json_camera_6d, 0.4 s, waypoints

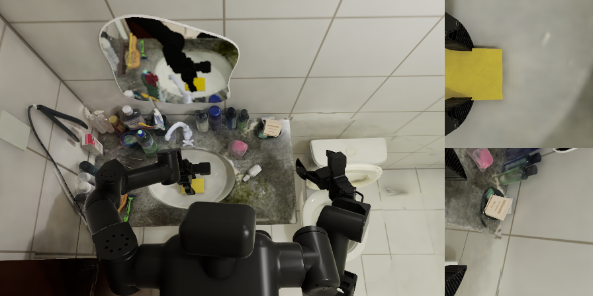R 325 26 1141, -21 -54 82, 96 -27 7, 105. L -139 176 1463, 19 45 87, 2 89 -46, 61. Camera 1318, -1 -33 -94
{"right": {"position": [0.325, 0.026, 1.141], "rotation": [-0.181, -0.798, -0.574, 0.960, -0.271, 0.074], "gripper": 0.105}, "left": {"position": [-0.139, 0.176, 1.463], "rotation": [0.981, -0.102, -0.163, 0.016, 0.888, -0.459], "gripper": 0.061}}

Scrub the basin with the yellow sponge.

{"right": {"position": [0.325, 0.026, 1.141], "rotation": [-0.181, -0.798, -0.574, 0.960, -0.271, 0.074], "gripper": 0.105}, "left": {"position": [-0.137, 0.175, 1.452], "rotation": [0.983, -0.093, -0.160, 0.009, 0.887, -0.461], "gripper": 0.045}}
